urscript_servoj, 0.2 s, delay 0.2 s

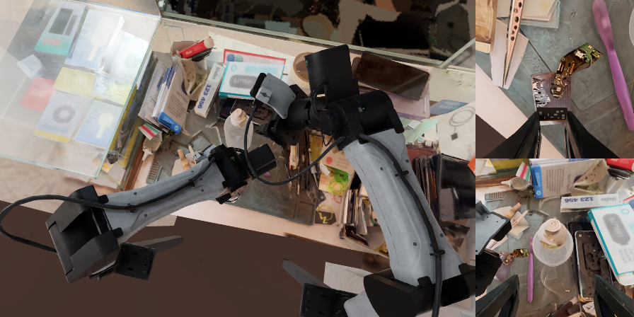R joints 28 114 115 -62 -28 -42, 385 -13 246, 15 62 -77, 98 -21 2, 65. L joints -49 113 84 -62 -6 -102, 252 51 70, 7 9 -99, 81 -59 0, 24. Camera 151 0 776, 24 5 -97, 20 -98 0
servoj([0.4902, 1.9884, 2.0008, -1.0767, -0.4930, -0.7399]) # right
rq_move(86) # right
servoj([-0.8505, 1.9715, 1.4596, -1.0780, -0.1096, -1.7889]) # left
rq_move(193) # left

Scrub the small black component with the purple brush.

servoj([0.4882, 2.0272, 2.0195, -1.1142, -0.5057, -0.7550]) # right
rq_move(83) # right
servoj([-0.9496, 2.0995, 1.5200, -1.0670, -0.1627, -1.9314]) # left
rq_move(208) # left
